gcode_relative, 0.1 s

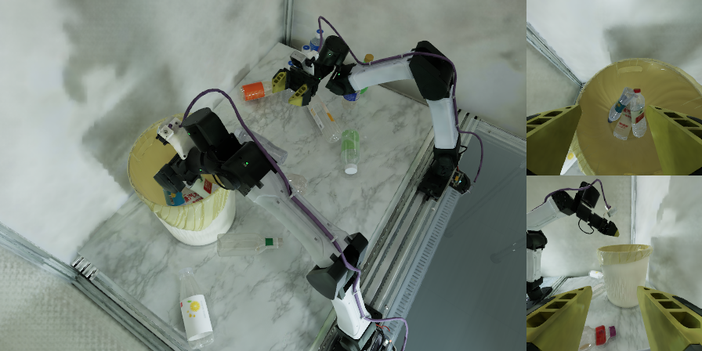R 472 -82 292, 17 98 9, 98 -17 -4, 57. L 536 275 366, 82 12 -56, 9 -99 -8, 81. Camera 128 518 1029, 29 -42 -86, -83 -56 -1

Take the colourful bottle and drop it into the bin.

T1 G91 G1 X0.0 Y0.0 Z0.0 A0.0 B0.0 C0.0 S58.1
T2 G91 G1 X-1.5 Y0.4 Z1.0 A-0.3 B-0.2 C0.0 S81.1
